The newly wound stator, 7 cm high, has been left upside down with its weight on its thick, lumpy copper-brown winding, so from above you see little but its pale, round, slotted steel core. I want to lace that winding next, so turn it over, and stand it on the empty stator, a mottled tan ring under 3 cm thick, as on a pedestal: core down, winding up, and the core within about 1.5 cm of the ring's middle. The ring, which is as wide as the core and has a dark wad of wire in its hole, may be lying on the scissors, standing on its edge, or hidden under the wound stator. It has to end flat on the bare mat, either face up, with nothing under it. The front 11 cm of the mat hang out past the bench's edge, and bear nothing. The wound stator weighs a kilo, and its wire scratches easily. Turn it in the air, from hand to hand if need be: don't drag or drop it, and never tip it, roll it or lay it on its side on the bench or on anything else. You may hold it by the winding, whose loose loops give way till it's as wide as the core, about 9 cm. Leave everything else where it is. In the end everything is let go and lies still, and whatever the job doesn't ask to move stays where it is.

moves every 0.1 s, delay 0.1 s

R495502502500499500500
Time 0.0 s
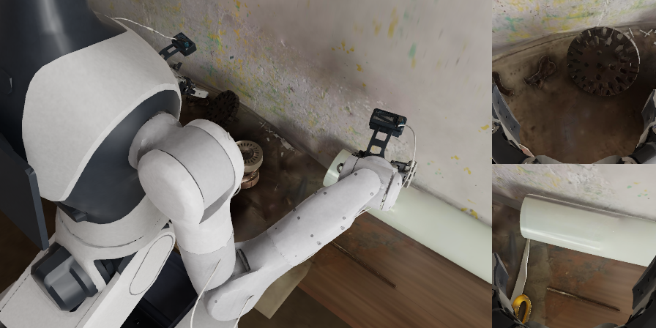C549 R579713441536558573590500456127e492709364 L468737536562558553564502423126e374698446

R489504505500498500500
R478509510499496500500
R470512514499494500500e488500488
R478509510499496501500e493499487
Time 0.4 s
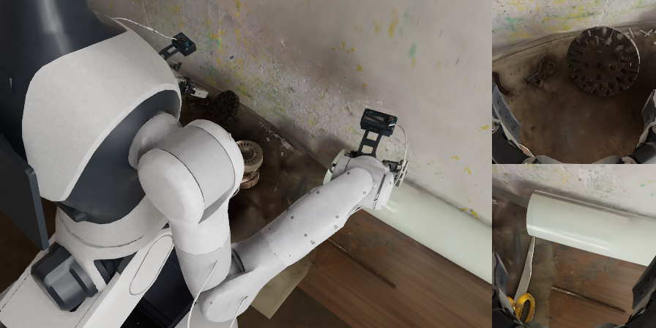C549 R574715444534558574591499459127e489709363 L468737536562558553564502423126e374698446

R478510508498496501500
R473511512499494500500
R467513515499493500500
R479508509499496500500
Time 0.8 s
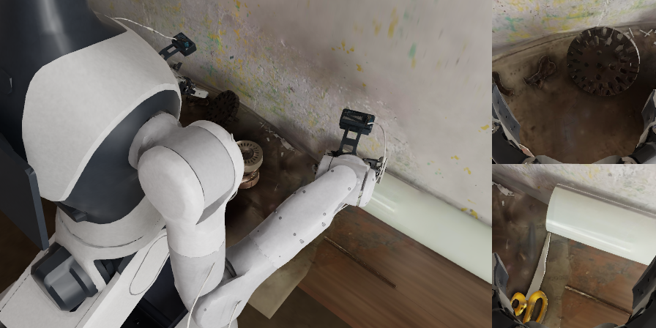C549 R564720449528560575594499465127e485709360 L468737536562558553564502423126e374698446

R479508510499496501500
R473511512499495501500
R466513515499494501500
R478508509500496500500
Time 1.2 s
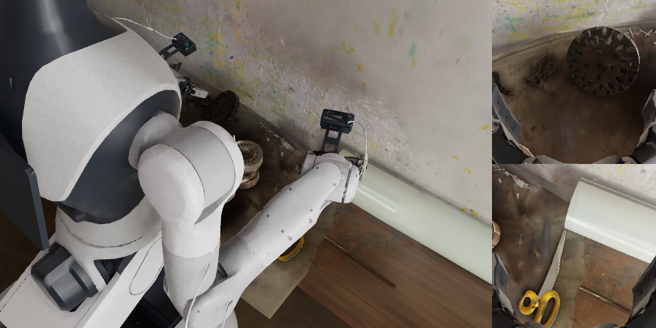C549 R554724453523561576596499471127e480709359 L468737536562558553564502423126e374698446

R478507510500496500500
R473511512499495500500
R466513516499493501500
R478508509499496501500
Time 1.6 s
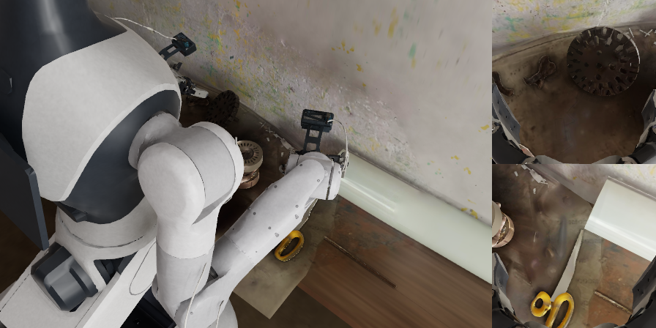C549 R544728457518562576598498478127e476709358 L468737536562558553564502423126e374698446

R478508509499496501500
R473511512499495501500
R466513516499494501500
R478510509499496501500
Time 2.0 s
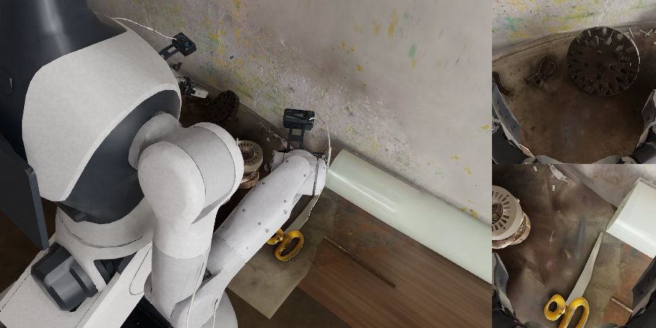C549 R534731462513563576599498484127e473708358 L468737536562558553564502423126e374698446

R478509509499496501500
R473512512499495501500
R465514515499493501500
R478509509499496501500
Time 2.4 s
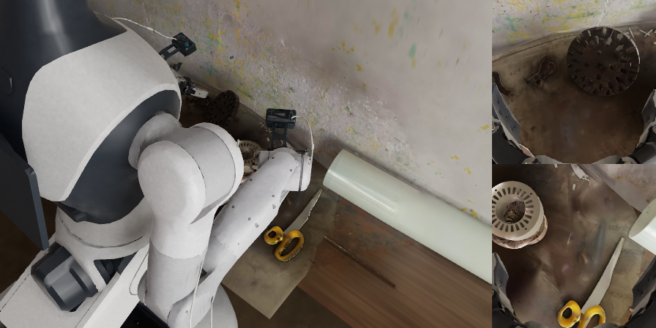C549 R524736466508564576600499491127e471708358 L468737536562558553564502423126e374698446

R478509509499496501500
R473512512499495501500
R468513513499494501500
R479509508499496501500
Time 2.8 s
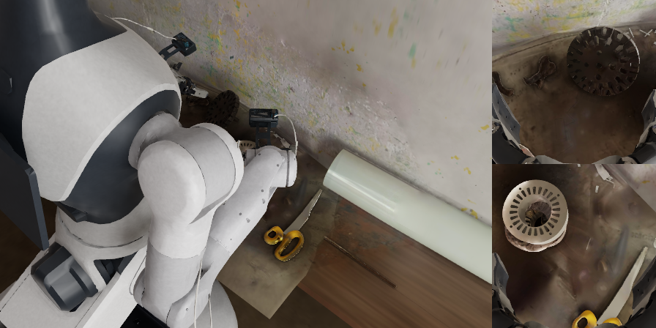C549 R514739471502565576600499498127e469708358 L468737536562558553564502423126e374698446

R483508507499497501500
R484507507
R484506508500497501500
R486506506500497501500
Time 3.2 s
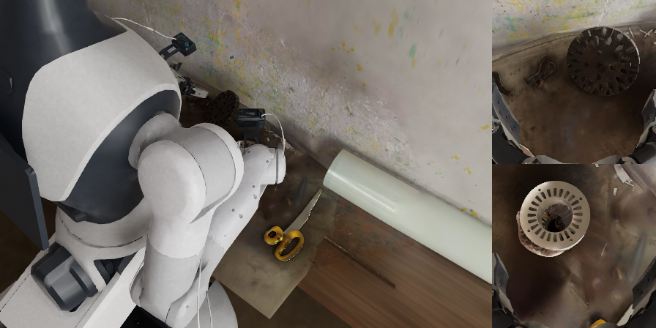C549 R507742474499566575600499502127e468708359 L468737536562558553564502423126e374698446

R490504504
R492503503
R493503503499499500500
R493504503499498501500
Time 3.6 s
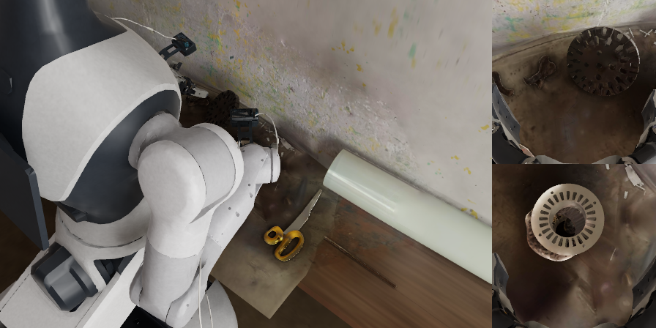C549 R504744475497566575600500504127e467708359 L468737536562558553564502423126e374698446

R493503503
R494503503
R494502503500499500500
R496502501
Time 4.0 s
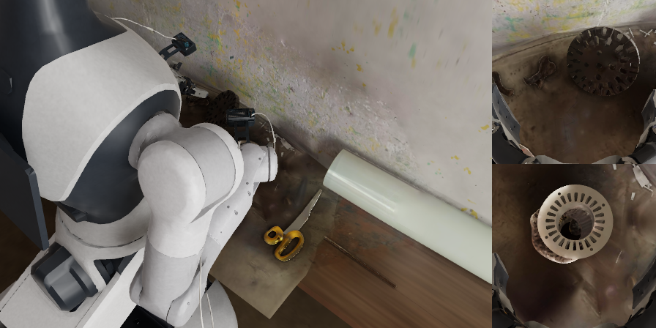C549 R501745476496567574600500506127e467708360 L468737536562558553564502423126e374698446

hold
hold
hold
R500506503
R500510506
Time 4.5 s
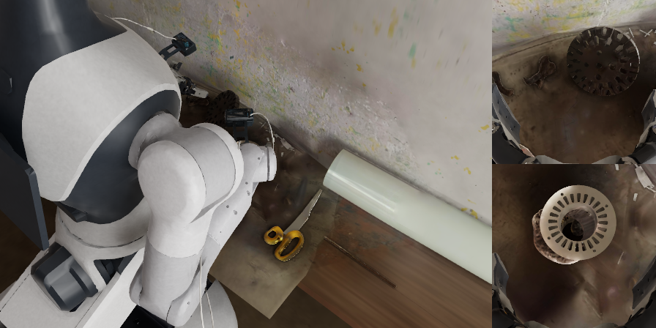C549 R501745477495567574600500506127e467708360 L468737536562558553564502423126e374698446

R501520512
R501527516
R499529517
R499524517
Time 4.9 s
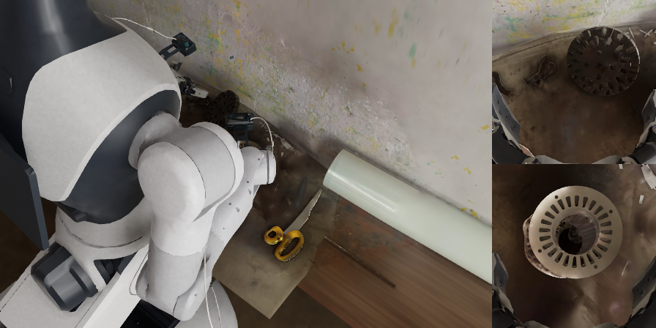C549 R501754482495567575600500506127e470709363 L468737536562558553564502423126e374698446

R499514511
R499509509
R499509510
R499507507500500500482
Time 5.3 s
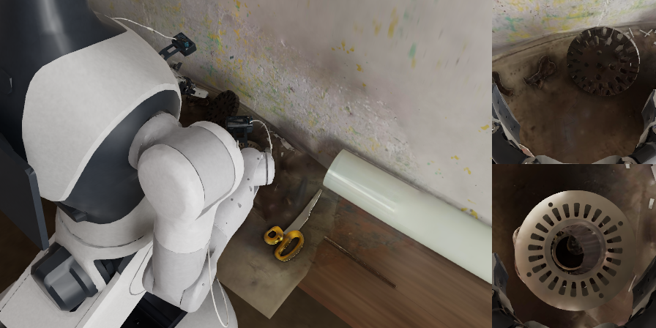C549 R501760486495567574600500506127e472709367 L468737536562558553564502423126e374698446

R500503503500500500482
R500500502500500500460
R501500502500500500460
R499500501500500500460
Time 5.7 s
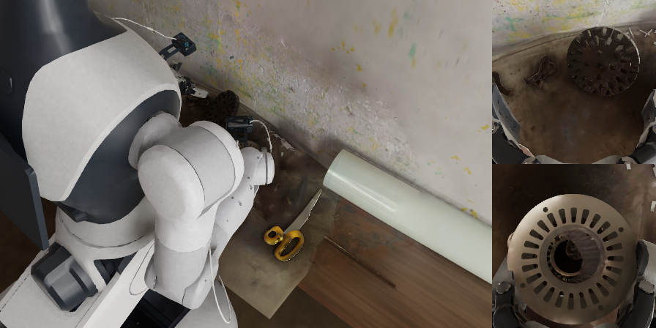C549 R501762487495567574600500506098e472709369 L468737536562558553564502423126e374698446

R499500500500500500460
R499500500500500500460
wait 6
R499499500
R499498500
R499491500
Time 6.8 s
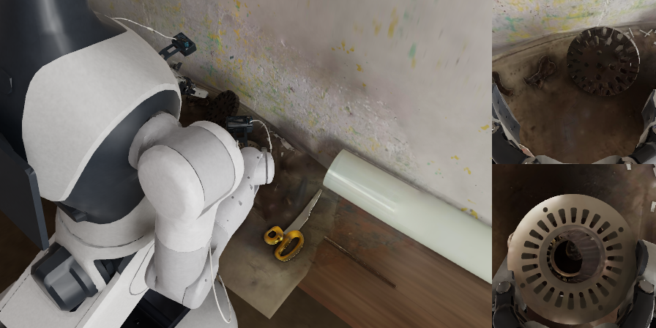C549 R501762487495567574600500506097e472709369 L468737536562558553564502423126e374698446

R499485501
R500480503
R502477507504500501490
R502481507504501500490
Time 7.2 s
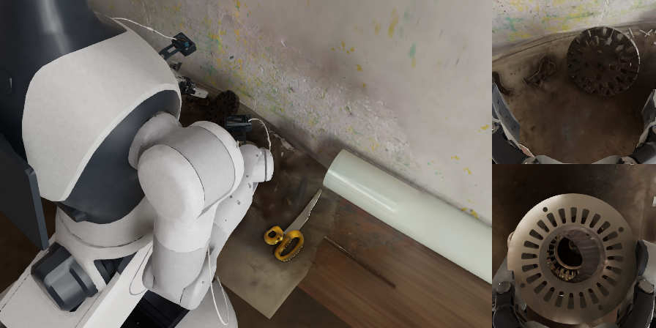C549 R500759486495569572600500507097e471709368 L468737536562558553564502423126e374698446

R503487506
R502490505
R501490506
R501490506
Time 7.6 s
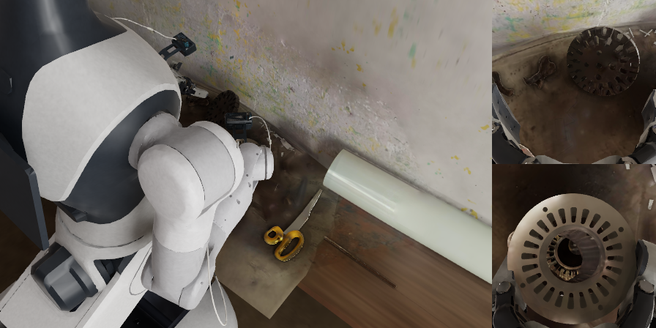C549 R500758486495569573600500506097e471709368 L468737536562558553564502423126e374698446

R501490506
R501492505
R501494504
R501496502
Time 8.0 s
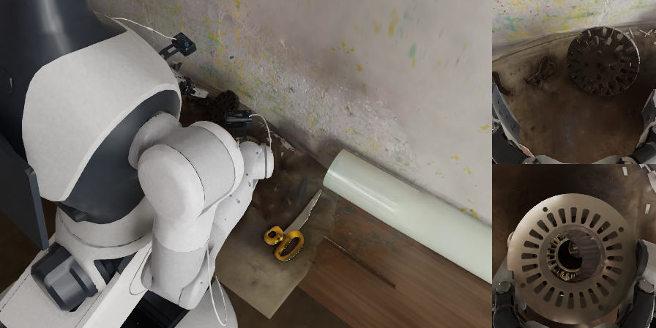C549 R500756487496567574600500506097e471709368 L468737536562558553564502423126e374698446

R501498501
hold
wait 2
R500498500500500502490 L501499498
R500496499500500505490 L502498497500501500500
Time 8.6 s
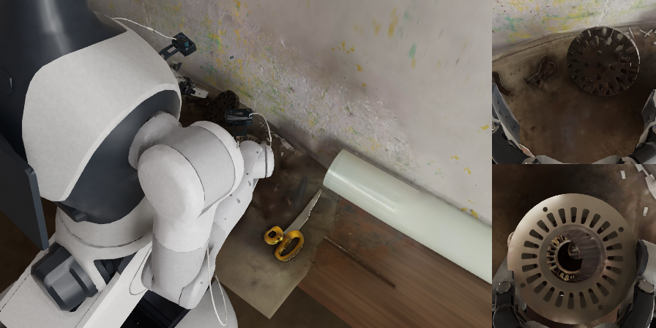C549 R500755487495567574600501506097e471709369 L468737536562558553564502423126e374698446

R502492498499500509490 L504495493500503500500
R504488498499500512490 L506494489499504501500
R507483499499500515490 L507492486499504501500
R507482498499500517490 L509489485500505500500
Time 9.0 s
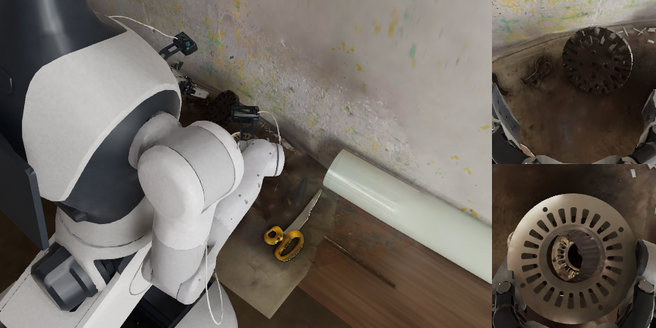C549 R500752487484566573598516507097e471709372 L469735534563559550561502421126e374698446

R508481498499501518490 L509489484500506500500
R506484497498500519490 L509490484500505501500
R505485498499500519490 L509490484500505501500
R506485498499500518490e525502504 L509489484500506500500
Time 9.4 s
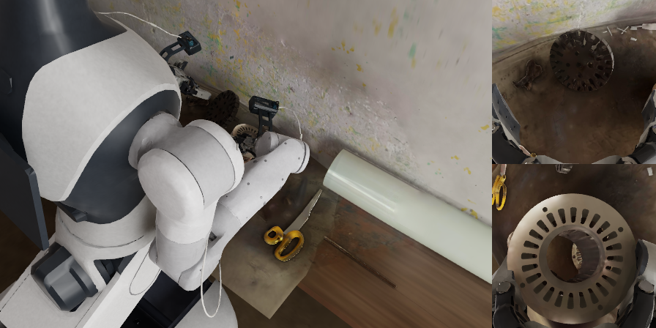C549 R501744486466560572590543507097e474709379 L473730528566560546556502417126e373698446

R505486497498500519490e530502499 L508490484499506500500
R505489495497499518490 L508490484499505501500
R504489496497499518490 L509489485500505501500
R505487497498500519490e525499499 L510488485500505500500
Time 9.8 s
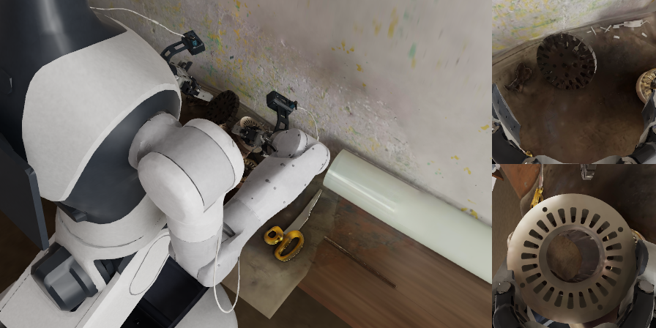C549 R502737485450550571575566506097e483709381 L475727522568561540550502413126e373698446

R505488497498500519490e528499495 L510489485500505500500
R504492495497499518490 L510489484500506500500
R502491496497499519490 L509488484500506501500
R504488497498500520490e522497496 L509488485500505501500
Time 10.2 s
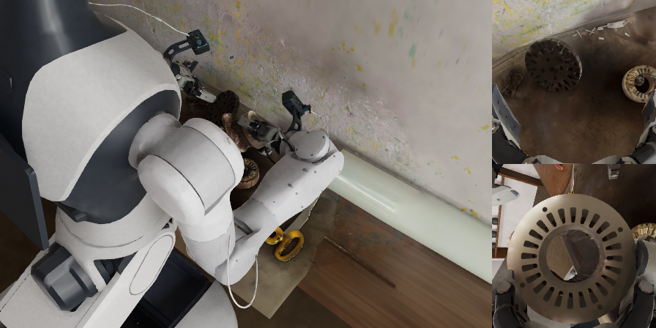C549 R503730484438536570553584505097e492709381 L479722516570562535544502410126e373698447

R505490496498499519490e524497493 L510488484500505500500
R503493495497499519490 L509489484500506500500
R502492496497499519490 L509488484500506500500
R502491496498499520490e517496496 L509488485500505500500
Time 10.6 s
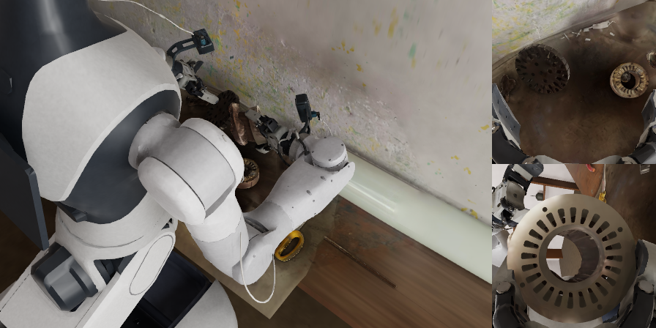C549 R505725484430518569527596503097e499707380 L482718510572563530537502407126e374698448

R503492496497499519490e517496495 L510488484500505500500
R503494496497499519490 L510489484500505500500
R502492496498499520490 L510488484499506500500
R502492496498499520490 L509488484499506501500
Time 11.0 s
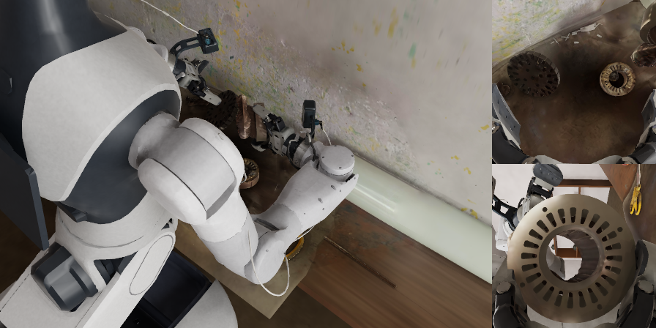C549 R506720483427499569499600500097e504706380 L485714505573563525531502405126e376699449

R502493496497499519490 L509487485500505500500
R502494496497499519490 L510488484500505500500
R502493496498499520490e509497497 L510489484500505500500
R503494496498499520490e508498497 L510487484500506500500
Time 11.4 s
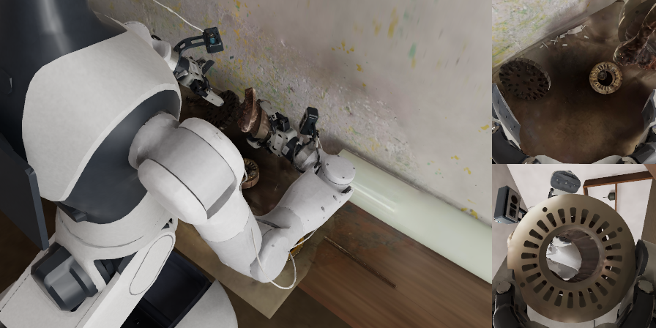C549 R507716483430481569471596498097e506706380 L488710499574565520524502403126e379699451

R502497495498498519490 L509488483499506500500
R501496496498498519490 L510487484500505500500
R501494496498499520490 L510488484500505500500
R501494496499499520490 L510488484500505500500e505500513
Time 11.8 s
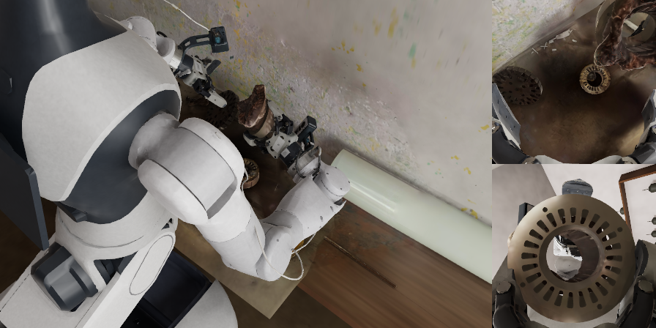C549 R508713482437464569446584494097e507705379 L491706493574565514517501401126e382700453

R501496495499499520490e495502497 L509488484500505500500e504500516
R500497496498499520490 L508489485500506500500
R500497496498499520490 L508489485500506500500
R500496496499499520490 L508489485500505501500
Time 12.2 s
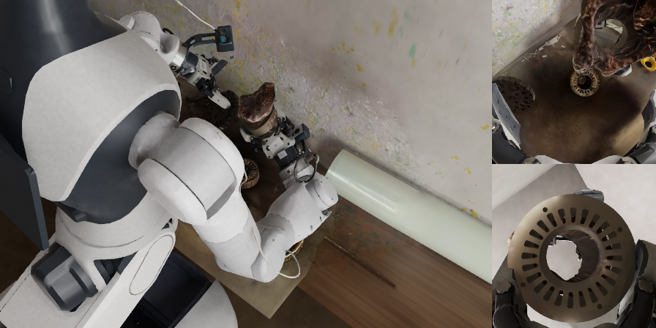C549 R508711482449450570424565491097e504706379 L494702487575566508510501401126e384700458

R502497496499500518490 L509488484500505500500e508498517
R502498495499500516490e494502493 L508489487500505500500e504497521
R501497495500500513490e498501493 L505493491501504500500
R498498495500498510490 L504495492500503500500
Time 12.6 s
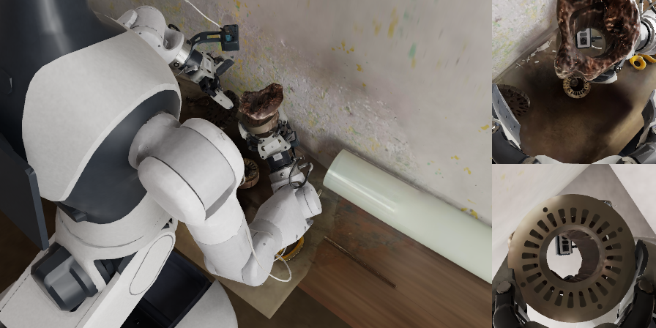C549 R509710482463441572411544490097e499708378 L497698482575566503504500400126e387699463

R499498496500499510490 L503496492e500497516
R501497496501500510490 L504495493500502500500e499495521
R501496496501500510490 L503496495501503501500
R502497496500500514490 L503497495
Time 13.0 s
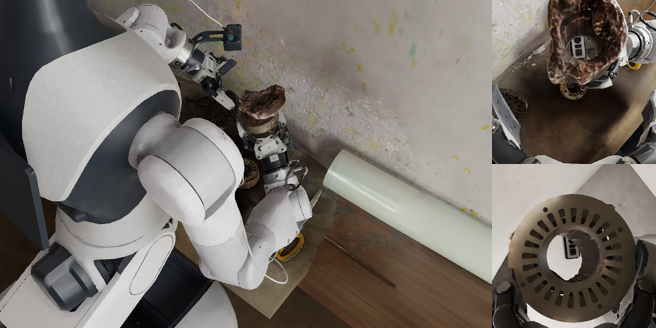C549 R509710482471438573406531488097e496708376 L498696480575567501501500400126e388698468

R502496495500500518490 L503498495
R501497495500500517490 L502499496e495494519
R500497495501500515490e488502492 L501500497e492492524
R501497496501501511490e493501493
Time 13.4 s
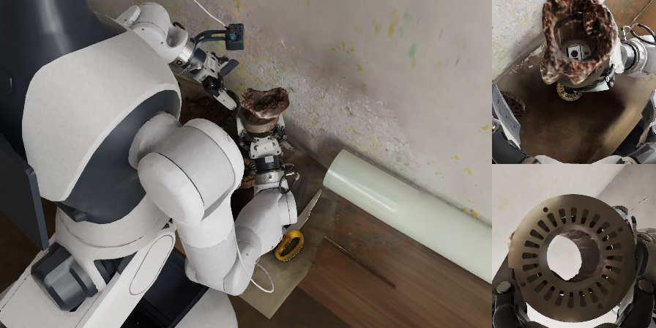C549 R510709482486435574401508488097e490709374 L499695478575567500501499400126e388697472

R498498496501500506490
R499498496501500503490
R501498496 Le497496509
R501498496 Le496496509
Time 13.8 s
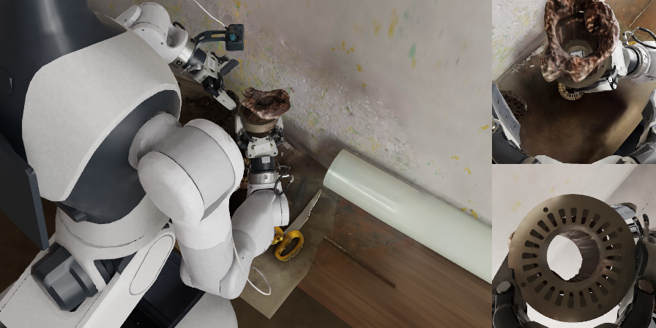C549 R509709482491435575401500488097e488710373 L499695478574567500500500400126e387696475

R502498496
R502498496
R501499497
hold
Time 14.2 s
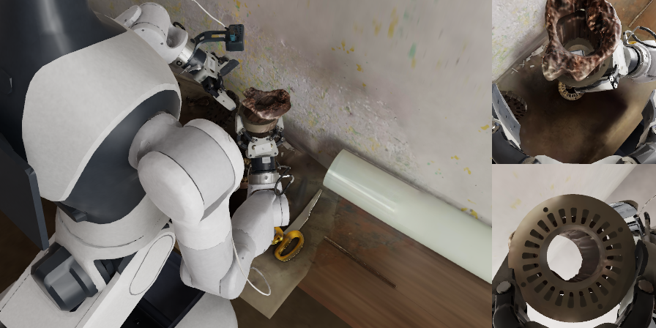C549 R509709481491434574401500488097e488710373 L499695478574567500500500400126e387695477

hold
hold
hold
hold
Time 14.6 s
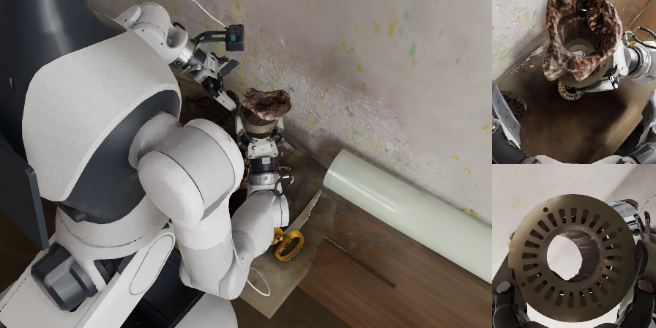C549 R509709481492434574401500488097e488710373 L499695478574567500500500400126e387695477

hold
L504504500
L509507500
L516513499498501500500e506497508
L519516499e508496511
L514515502
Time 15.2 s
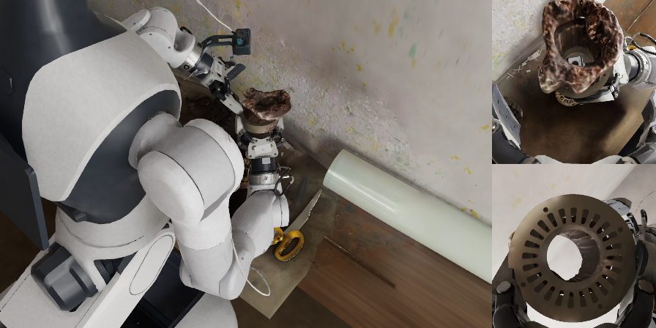C549 R509709481492434574401500488097e488710373 L504699478575566498499498400126e388695478

L511512500
L511509499499500501500
L509508499e506497506
L508506499e504497507
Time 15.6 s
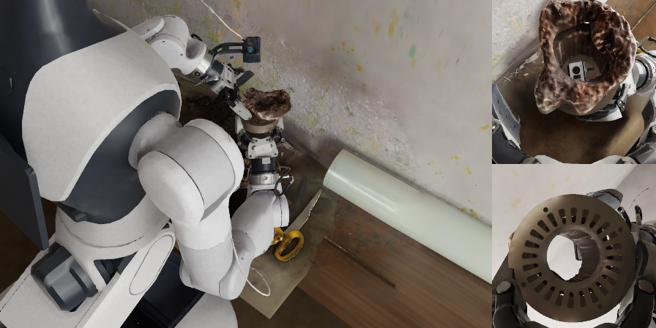C549 R509709481492434574401500488097e488710373 L509704478574567498500497400126e391694480

L506506500
L504504500
L504502499
L505503499
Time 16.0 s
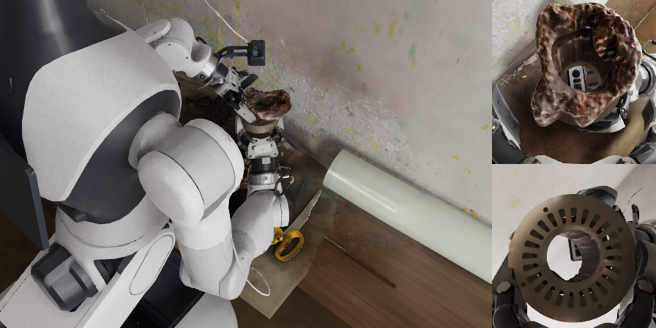C549 R509709481492434574401500488097e488710373 L511706478574568498500497400126e392693481

L506504499
L505503499e502497506
L503501499500501500464e500497507
L500501501500501500464
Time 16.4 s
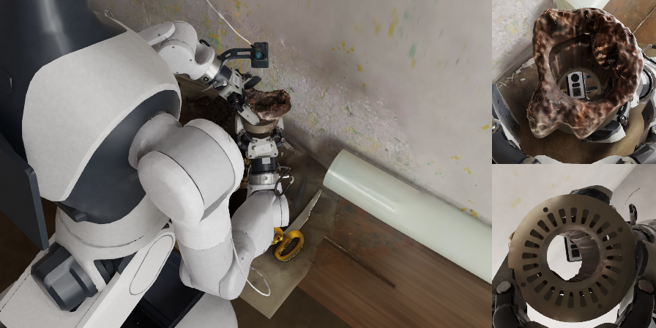C549 R509709481492434574401500488097e488710373 L513707478574567498499497400120e393693482

L500500500500500500460
L500500502501499500460
L500500503501499500460
L500500503500499500460
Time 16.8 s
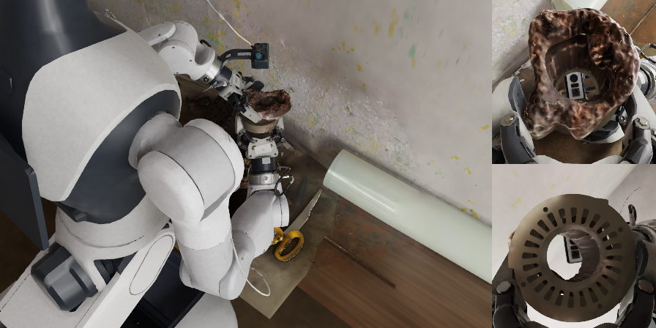C549 R509709481492434574401500488097e488710373 L513707477574567497498497400096e393693483

L500500503500499500460
L500500503
L500500503
L500500503
L500500503
L500500503
L500500503
L500500503
L500500503
L500500503
L500500503
L500500503
L500500503
L500500503
L500500503
L500500503
L500500501
L500500500
R500500498500500500530
R501500495500500500530
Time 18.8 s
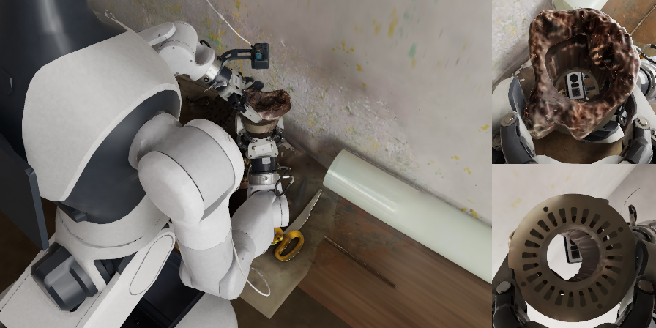C549 R510708481492433574401500488099e488710372 L513707478574568497499497400096e393693482

R502504482499500500525 L501498499
R502512470496500500506 L503492496500502498490
R501513479496499500500 L503492496500502498490e501497506
R501513479496499499500 L502496498e499497506
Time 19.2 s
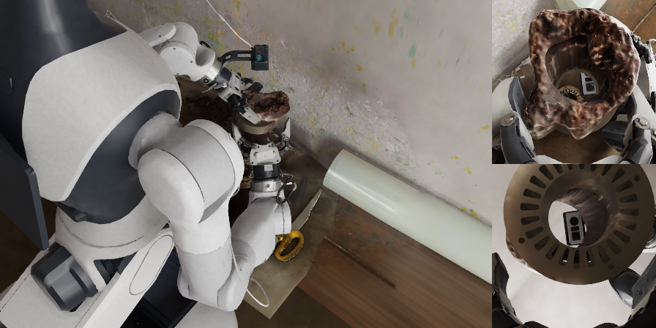C549 R511706473492431572401500489126e488710366 L512708478573568497499497400096e393693482

R503513472495500497500 L500501500
R502514476494500497500 L499503500
R501514488492500492500 L498507500
R502515494490500487500 L497512501
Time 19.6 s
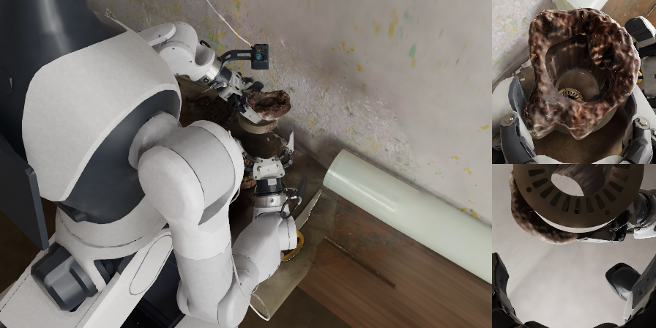C549 R512708464488434574401505489126e489709358 L512708478574567497499497400096e392692483

R505517497489501484500 L495519502
R504517500488501483500 L494521503
R504517501488501483500 L494522502501500500490
R504516501489501483500 L494522502
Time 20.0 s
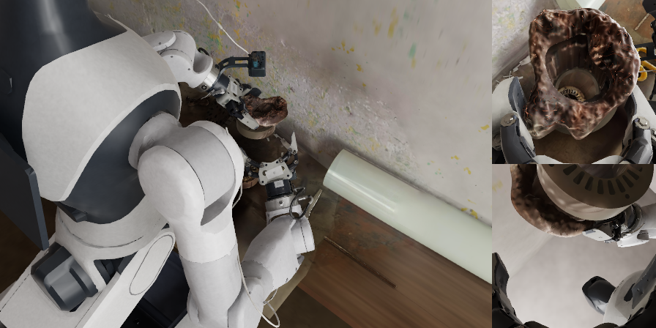C549 R513711463475447581404527488126e494707352 L511714479574567498499498400096e389693483

R504517501488501483500 L493523501
R505517501488501483500 L493523502
R505517500488501483500 L494522503
R505517501488501482500 L494521502
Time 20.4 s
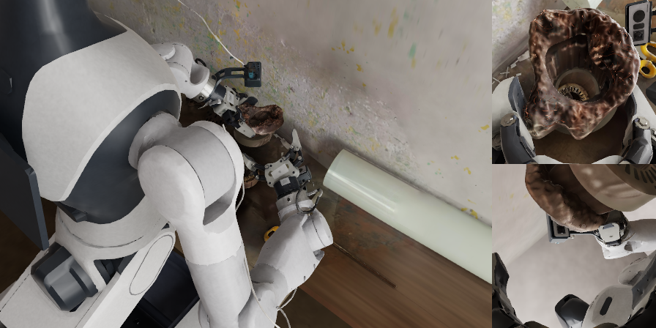C549 R514715464465466587414548485126e499704347 L509722479575567498499499400096e385693481

R506517500489501482500 L494522502
R506516500489502483500 L494522502500500501490
R506517500489502483500 L493522502
R506517499489501482500 L493521502501499500490
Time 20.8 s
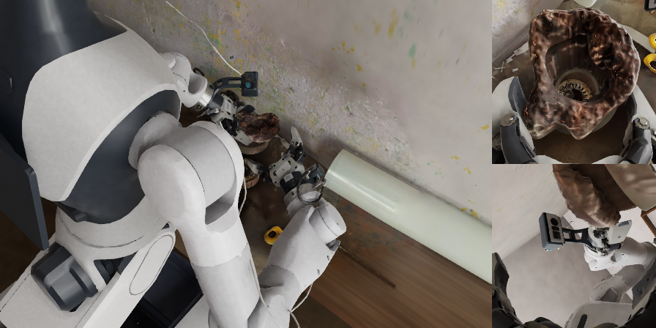C549 R516719465460487591428566478126e504701343 L507730481574567498499499400096e382693480

R508517499488502482500 L493522502
R508516499489502483500 L493523501
R506516499489502483500 L494523502
R507517499489502482500 L494523502
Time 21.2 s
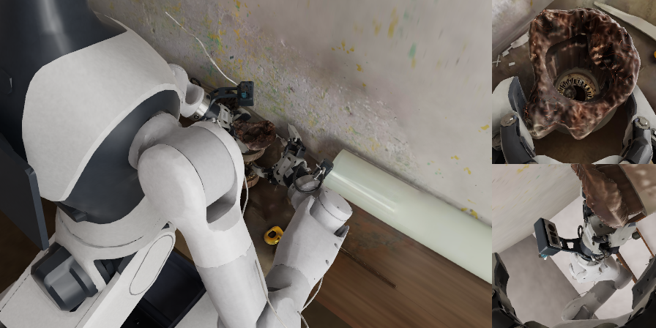C549 R517722465461509592447579470126e508698339 L505738481575566500500500400096e379693479

R507515498489501483500 L495524502
R507515498490502485500 L496523501
R506512499493502489500 L497517500
R505513498493501491500 L499513498
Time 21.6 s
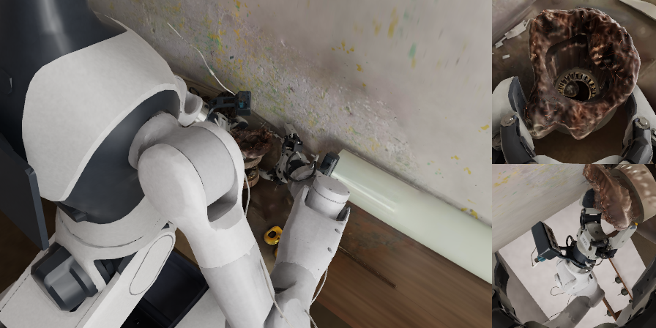C549 R519725466466527590465585461126e511695337 L504746483574567500500500400096e379694478

R506514498493502490500 L500511498
R507511498494502491500 L500511498
R505511498494501493500 L500509498
R506511498495502495500 L500506498
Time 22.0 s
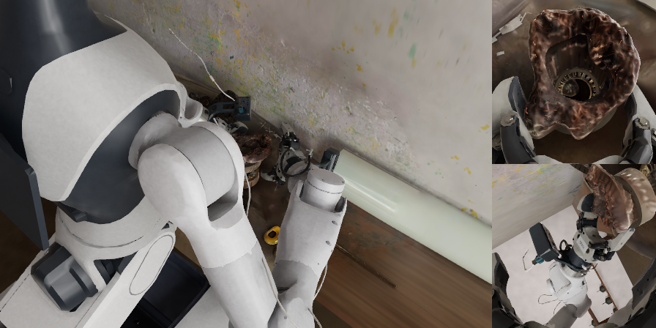C549 R519727466470536588476586456126e512694336 L503751482574567500500500400096e379694477

R507511498494502491500e499500500 L500506499
R508514497492502487500 L500507499
R507510499494502490500 L500506498
R506510498495502493500 L501503498
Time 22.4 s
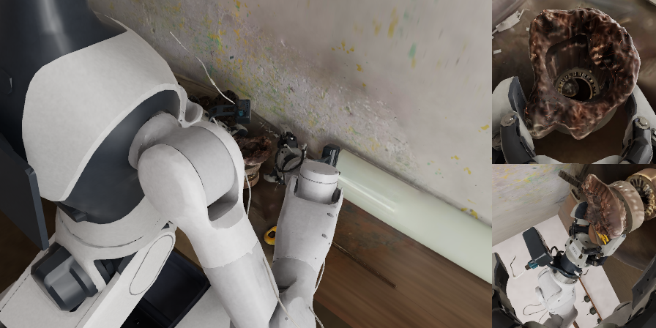C549 R520729466475545586486586451126e513694336 L503753483574567500500500400096e379694477

R507511498495502493500 L501501498
R506510497496502496500
R506507497497502498500
R507508497497502499500
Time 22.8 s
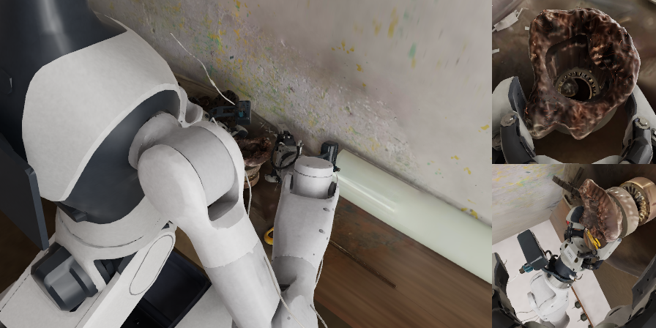C549 R521730466479549584492585448126e513693336 L503753482574567500500500400096e380694477

R507508497498502499500
R506508497
R506509497498502499500
R505507497
